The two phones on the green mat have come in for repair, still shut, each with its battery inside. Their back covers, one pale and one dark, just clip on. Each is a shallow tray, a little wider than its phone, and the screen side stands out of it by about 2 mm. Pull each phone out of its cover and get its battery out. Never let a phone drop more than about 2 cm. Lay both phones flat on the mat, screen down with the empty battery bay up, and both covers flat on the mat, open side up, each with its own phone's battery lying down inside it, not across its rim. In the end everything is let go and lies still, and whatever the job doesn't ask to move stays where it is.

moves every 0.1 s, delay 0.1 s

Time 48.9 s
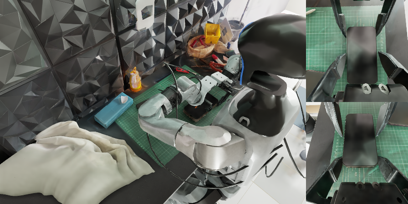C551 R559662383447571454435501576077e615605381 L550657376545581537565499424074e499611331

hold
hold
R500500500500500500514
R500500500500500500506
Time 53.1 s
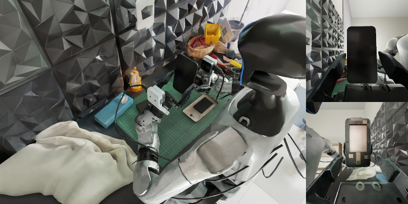C551 R527615366435448444434502575082e598630375 L524605362562446557567500426074e497629289

hold
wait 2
R499498498
R498497496
R498496495
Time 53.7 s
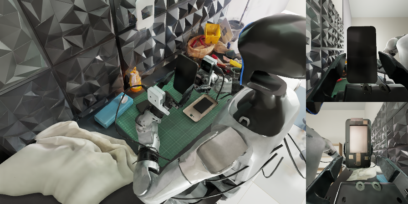C551 R527614365436448444433501575082e598630375 L524606362562446557567499426074e497629289

R498498496
R497499496
R496500496
R496500497
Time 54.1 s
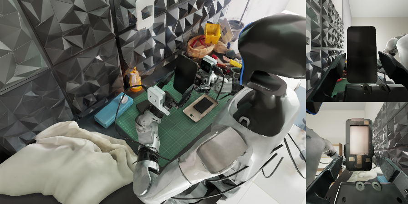C551 R526613364436448444433501575082e598630375 L524606362562446557567499426074e497629289

R496500496
R496501496
R495501495
R495500496
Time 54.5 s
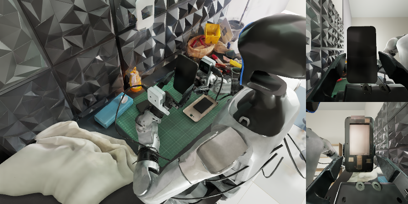C551 R525613362436448444433501575082e597631375 L524606362562446557567499426074e497629289

R496500496
R498501498
hold
hold
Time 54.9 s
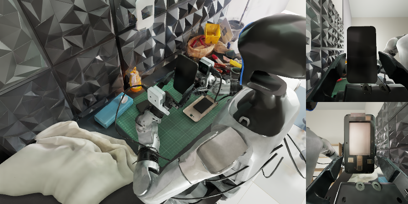C551 R524613361436448444433501575082e596631375 L524606362562446557567499426074e497629289

hold
R500501500500501499479
R500501500500500499479
R499500500500501499488
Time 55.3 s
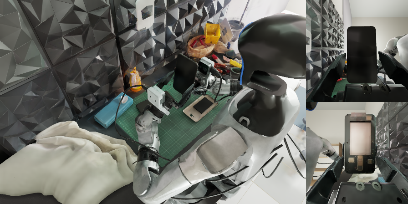C551 R524613361436448443433501574074e597631375 L524606362562446557567499426074e497629289

R499501501500501499487
R500501500500500500487
R500501501
hold
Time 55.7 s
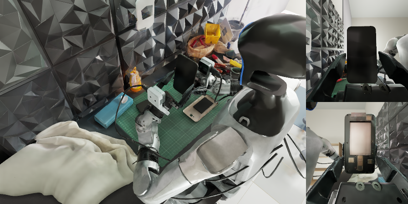C551 R524613361436448443433501574074e597631375 L524606362562446557567499426074e497629289

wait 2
L500500500500500500514
L500500500500500500509
L500499500500500500506
R501498498
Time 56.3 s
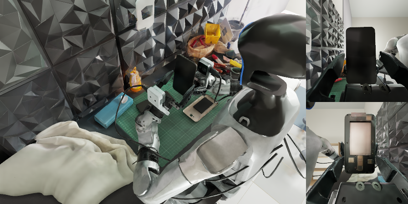C551 R523614362435449444434502575074e597631375 L524606362562446557567499426081e497629289

R501498498
R501498499
L495500496
L491500492
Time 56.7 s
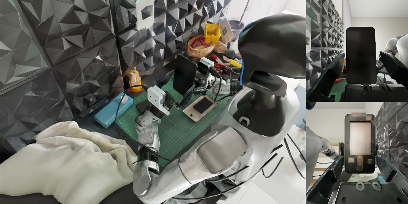C551 R523613361435449444433502575074e597631375 L524606362563447557567499426081e497628288

R501500501 L488498489499500500500
L487501492497501504500
L487505494494501508500
R501501502 L486509496492501510500
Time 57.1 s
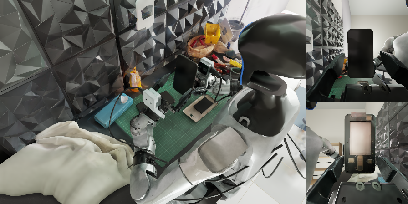C551 R524613361436448443433501574074e597631375 L520607358566453558566500425081e495625286

R501501502 L489506498494500506500
R501501502 L491507502494500506500
R501501502 L491510505494500507500
R501501502 L490514507492500509500
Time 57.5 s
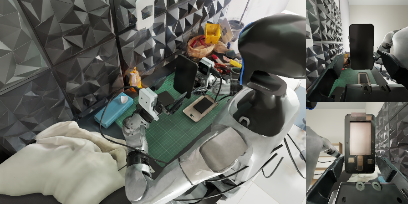C551 R524614361436449443433501574074e597631375 L517610358571463560565501424081e493621285

R501500502 L493514506493500508500
R501500502 L494515507492500509500
L494515507492500509500
R501501501 L493517508491500510500
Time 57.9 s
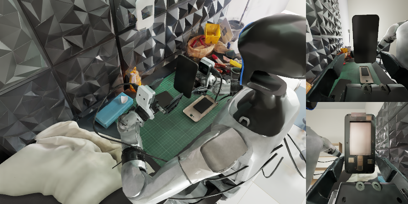C551 R524614362436449443433501575074e597631375 L516614361575476562564502423081e492619287

L493515507492500509500
R502505501502501497490 L493515508493500509500
R502508501505501494490 L493515508492500509500
R503511500508500492490 L494516509492500510500
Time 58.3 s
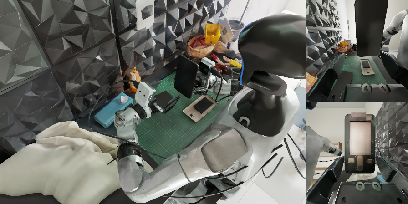C551 R525615363433451443434502575074e598630375 L514619363578491562563502422081e490617289

R502510498507499493490 L495514508493500508500
R501511496508499492490 L494514508493500508500
R499513495508500491490 L494514509492500509500
R499514494509500490490 L494515509492500510500
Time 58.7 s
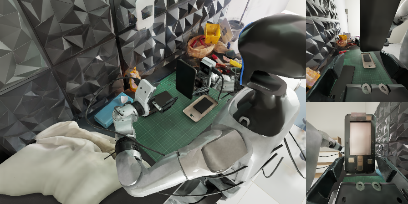C551 R525618363429463440435501576074e601628377 L514624366579505561561503421081e489616292

R499513493508499491490 L494514508493500508500
R500513493508499491490 L494514508493500508500
R499514493509499491490 L494514509492500509500
R499514494510499490490 L493514509492500510500
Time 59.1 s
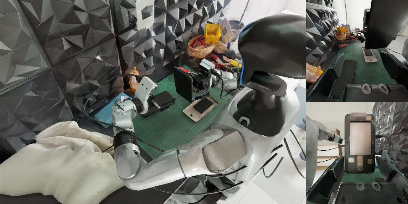C551 R525623361426477437435502576074e603625378 L513629368578519559560502420081e488614296

R499512494509499492490 L494513508493500508500
R499512494508500492490 L493513508493500508500
R498513494509500491490 L493513509493500509500
R498514494510500490490 L493514510492500510500
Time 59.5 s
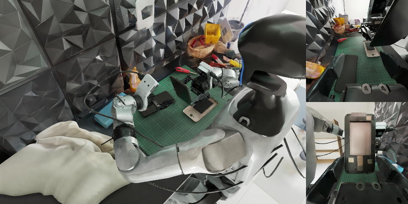C551 R525627360424492435435501576074e604622380 L511634371576532556558502419081e487613300

R498512494509499491490 L494512508493500509500
R499512494508499492490 L493512508493499509500
R499513495509500491490 L493513509493499509500
R499514495510500490490 L493514510493500510500
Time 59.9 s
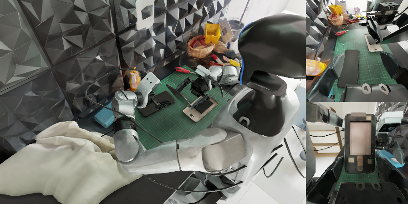C551 R524631358424506435435501576074e604619382 L511639373573546551557501418081e487611304

R499512495509500491490 L493512509493500508500
R499512495508500492490 L492511509493499509500
R499513496509500491490 L492512509493499509500
R499514496510500490490 L492513509493500510500
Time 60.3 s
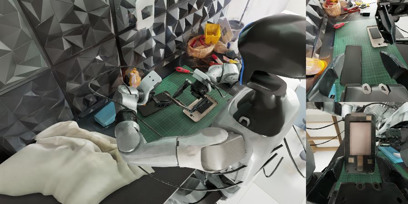C551 R524635356425520436435501576074e604616384 L509644376568557546556500417081e487610309

R499513496509500491490 L492511508494500509500
R500514496509500491490 L492511508493499509500
R499514497510500491490 L492512509493499510500
R499515497510500490490 L492513510493500510500
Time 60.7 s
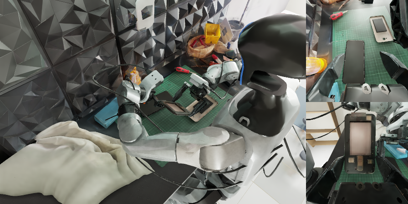C551 R524639355429534439435501576074e602614386 L508649378562568540554499416081e489609314

R500513497509500491490 L492511508494500509500
R500514497509501491490 L492511506494499509500
R500514497510501490490 L492512505494499509500
R499516497511500489490 L493513506494499509500
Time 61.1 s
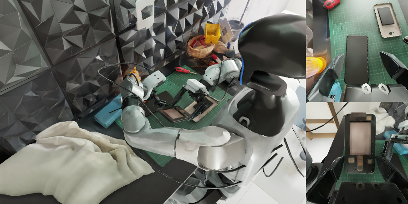C551 R523644353433549444435500576074e599613387 L507654380555577533553498415081e490609319

R500513497508500492490 L493509506496499507500
R500514496508501491490 L494504504499499504500
R500515497509501490490 L495500503
R500515496510500489490 L496498504
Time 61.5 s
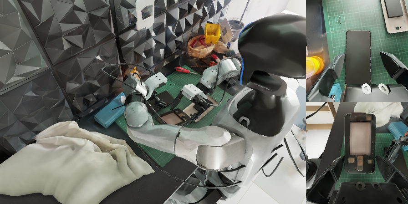C551 R523648352439561449435498576074e593613389 L507657381551581530553498415081e492609322

R501516498510501488490 L496498503
R501515498510501489490 L496499503
R501514499509501490490 L497499503
R501513500509501491490 L497499502
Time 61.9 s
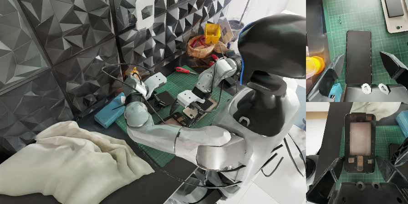C551 R523653350448573456435499576074e585613390 L506657381551581530553498415081e492609322

R500512500508501492490 L498499502
R500511502508501492490 L498499502
R500510502507501493490 L498499502
R499508503506501494490 L499499502
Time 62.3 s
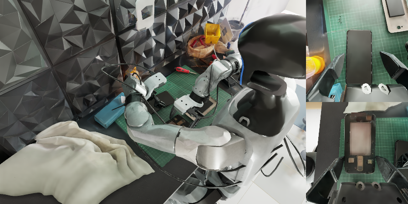C551 R523656349455581462434499575074e579614389 L506658381551581530554498416081e492609322

R499507502506501495490 L500499501
R498506503505501496490
R499506502505501496490 L500500501
R498504503504501497490
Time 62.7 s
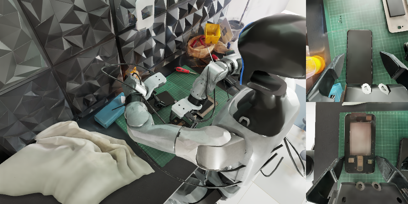C551 R523658349459585467435499576074e575615388 L506658381551581530553498415081e492609322

R498503502503501498490
R498503504
R498504502
R498505502502500499490
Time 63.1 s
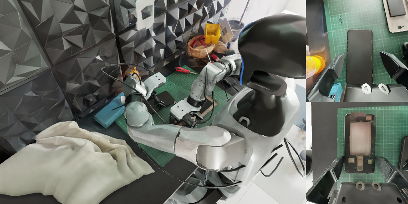C551 R524660349462587468435499576074e573615388 L506658381551581531554498416081e492609322

R497505502e495495501
R496504503503500500490e495495501
R496504503
R498505501502501499490 L500501500
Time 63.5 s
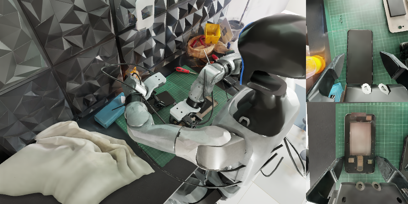C551 R524661349463588470435499576074e572615388 L506658381550581531554499416081e492609322

R497503501
R497502502
R499501502
R498501502
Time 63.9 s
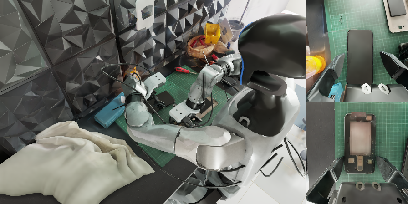C551 R523662349463588470435498576074e572615387 L506658381550581531554499416081e492609322

R498500501
R498500501
R498500501
R498500502
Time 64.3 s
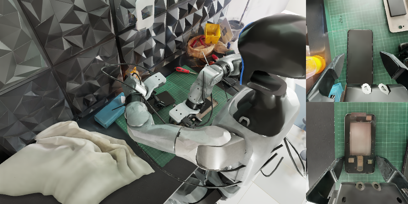C551 R523662349463588471435498576074e571615387 L506658381550581531554499416081e492609322

R499500502
hold
hold
R499499500501499500514
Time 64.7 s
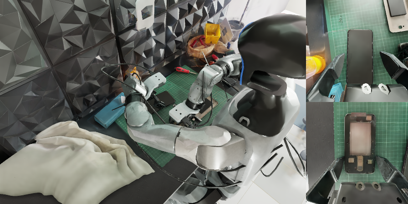C551 R523663349464588471435499576074e571615387 L506658381550581531554499416081e492609322

R499499501501500500509
R500500500500500500506
hold
hold
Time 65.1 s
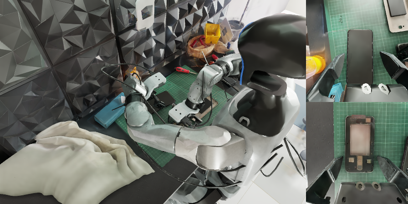C551 R523662349463588471435498576082e571615387 L506658381550581531554499416081e492609322

hold
R500492501
R500484501
R501482515497501502500
R502484528495503504500
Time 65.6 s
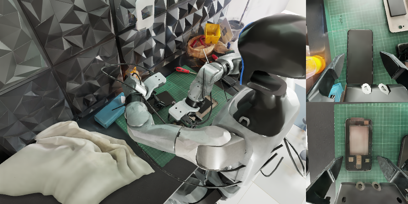C551 R523659351463588470436499577082e573613389 L506658381550581531554499416081e492609322

R499488526496503506500
R496491523496501507500
R496494529495501507500
R496496540495503507500
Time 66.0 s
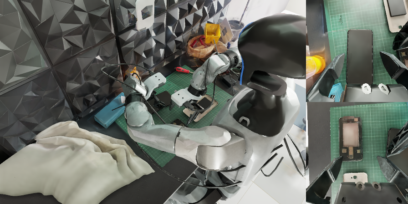C551 R524656362456584468440499580082e582608392 L506658381550581531554499416081e492609322

R496498525496501505500
R491497525497501506500
R488497530496502506500
R486497537496504506500
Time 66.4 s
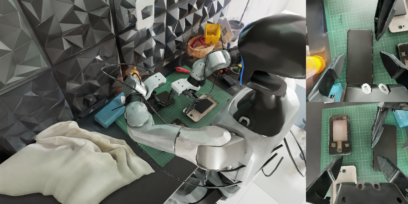C551 R522655372450579464442500581082e587606392 L506658381550581531554499416081e492609322

R489497528497503505500
R488497523498503504500
R487497518498502504500
R486497518498502504500
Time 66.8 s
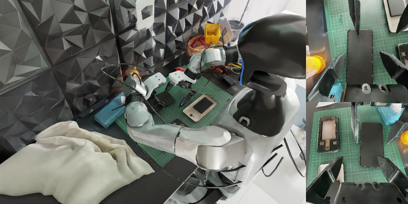C551 R519656380446575462444502583082e587607392 L506658381550581531554499416081e492609322

R487496517499502504500
R489496514499502504500
R492496511500501503500
R493497508
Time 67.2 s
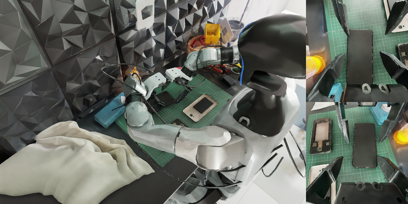C551 R516656384443573462446502584082e585608392 L506658381550581531554499416081e492609322

R495500506
R495501505500501502500
R496503505
R497504504
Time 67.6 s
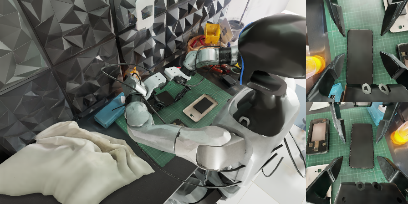C551 R515657386442572462446501584082e584609391 L506658381550581531554499416081e492609322

R498503503
R498501502
hold
hold
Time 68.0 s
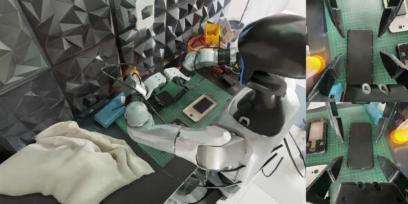C551 R514658386442572462447501585082e583610391 L506658381550581531554499416081e492609322

hold
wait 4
R499500501500501501500 L499501500500500501491
R499501501 L497502500500501501491
R499502501500502502500 L496503500500501502495
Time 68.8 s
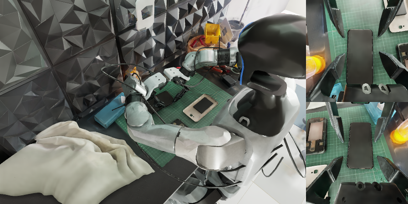C551 R514658386441572462447501585082e583610391 L506658381550581531553499416073e492609323

R500504501500503501500 L496504500
R500503501 L497503499
R499503501 L498503499
R500504500 L499503499
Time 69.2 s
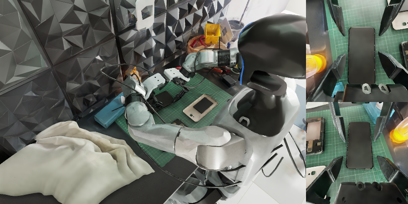C551 R514659387440571464448500586082e583611391 L504659382549581531553500415073e492609323

R500506501 L500503499
R501505501 L500502499
R501505501 L500502500
R502506500 L500503500
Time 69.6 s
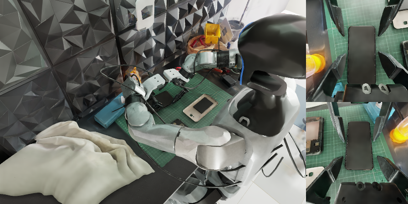C551 R513660387439571464449500586082e583612391 L504660382549581531553500415073e493610323

R502507500 L500504499
R502507500 L500504499
R502506500 L500503500
R502506500 L500503500
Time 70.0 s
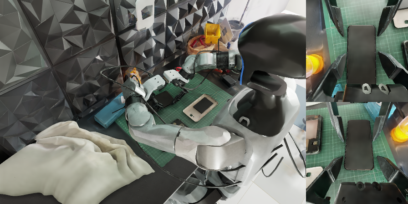C551 R513661387439571464449500586082e583612390 L504661381549581531553500415073e493610323

R502504499 L499502499
R502503499
R502503500
R502503500
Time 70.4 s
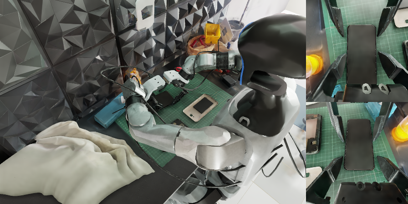C551 R513662387439571464449499586082e583613390 L505661381549581531553500415073e493611323

R502503500
R501502499
hold
hold
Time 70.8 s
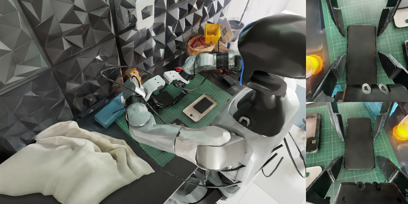C551 R514662387440571464449500586082e583613390 L505661381549581531553500415073e493611323

hold
R500500500499500500481 L499501500500500501482
R500500500499500500481 L500501500500500501482
R500500500500500501487 L500501500500500500487
R500500500500500500487 L500501499500501500487
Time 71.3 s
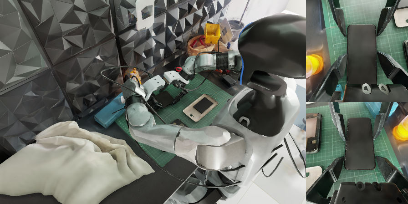C551 R514662387440571464449500586076e583613390 L504661381549582531553500415069e493611323

R500500500500500500487 L500501499500501500487
hold
hold
hold
